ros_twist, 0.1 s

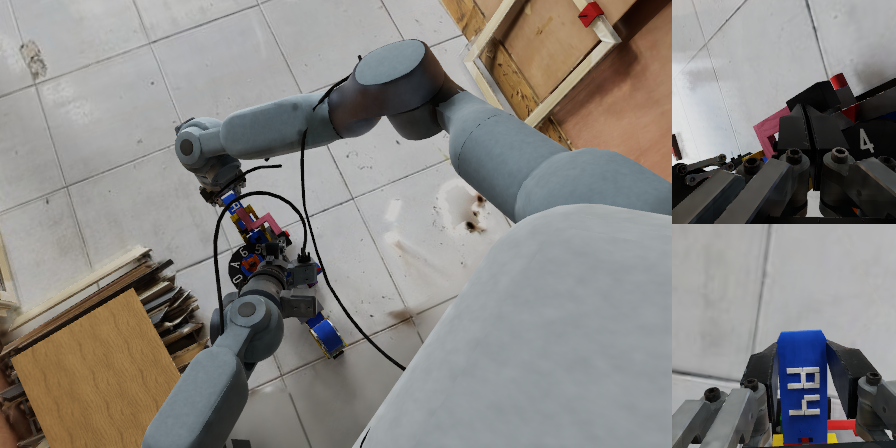R 561 -158 84, 8 -2 -100, -28 -96 0, 31. L 398 -146 144, 36 -59 -72, -44 57 -69, 2. Camera 124 44 1181, 19 -26 -95, -80 -60 0

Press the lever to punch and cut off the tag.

right_twist: {linear: {x: 0.014, y: -0.123, z: -0.009}, angular: {x: -0.01, y: 0.09, z: -0.73}}
right_gripper: {position: 0.000}
left_twist: {linear: {x: 0.113, y: 0.028, z: 0.055}, angular: {x: -0.04, y: -0.05, z: -0.05}}
left_gripper: {position: 0.003}
